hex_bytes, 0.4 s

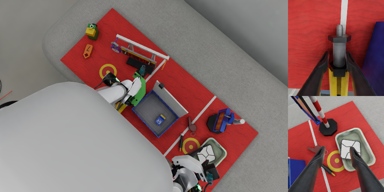R 176 667 -75, 68 59 44, 43 16 -89, 39. L -40 766 136, 17 97 19, 76 -1 -65, 28. Camera 795, 0 99 15, 100 0 0

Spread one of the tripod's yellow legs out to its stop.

8008008008008008000047F380483E82B7DF7E8536
